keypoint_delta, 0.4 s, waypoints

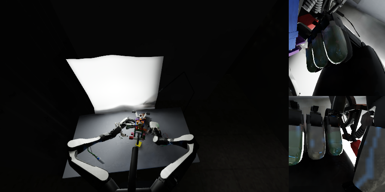R 47 1144 481, -83 51 24, -26 2 -97, 38, tips 43 101 66, 49 40 75, 19 76 -1, 32 72 -13, 47 73 -29. L -66 1007 472, 99 -12 9, -2 50 87, 18, tips 15 -93 65, 20 -51 71, 9 -76 -4, 27 -74 -14, 44 -77 -30. Camera 1200, 1 78 63, 100 -1 0

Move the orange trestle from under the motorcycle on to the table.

R476511503496500492500498500t500500500i500500500 L500500500500491484500509516
